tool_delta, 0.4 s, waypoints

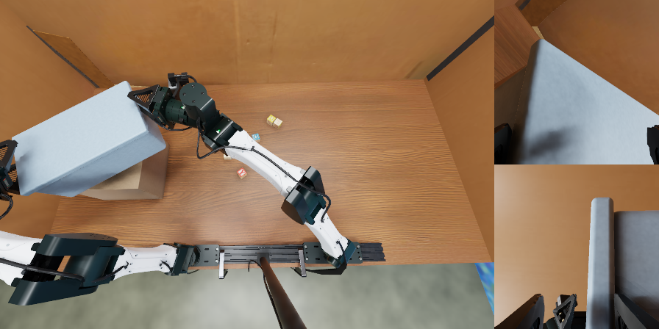R -287 416 320, -97 -8 24, -7 100 5, 43. L -566 427 175, 1 34 94, 54 -79 28, 88. Camera 788, -2 94 33, 100 2 0

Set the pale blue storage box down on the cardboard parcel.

R494531508498497501499 L482481515495495489498
